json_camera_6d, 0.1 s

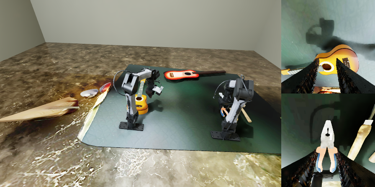R 724 134 1294, 1 84 54, 99 5 -9, 50. L 96 16 1309, 8 75 66, -47 61 -64, 44. Camera 914, 0 -82 -57
{"right": {"position": [0.724, 0.134, 1.294], "rotation": [0.103, -0.538, 0.837, 0.995, 0.051, -0.090], "gripper": 0.050}, "left": {"position": [0.096, 0.016, 1.309], "rotation": [0.881, 0.253, -0.400, -0.466, 0.612, -0.639], "gripper": 0.044}}

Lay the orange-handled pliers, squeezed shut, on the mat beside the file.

{"right": {"position": [0.742, 0.148, 1.312], "rotation": [0.103, -0.566, 0.818, 0.995, 0.054, -0.088], "gripper": 0.009}, "left": {"position": [0.096, 0.016, 1.310], "rotation": [0.881, 0.253, -0.401, -0.466, 0.613, -0.638], "gripper": 0.044}}
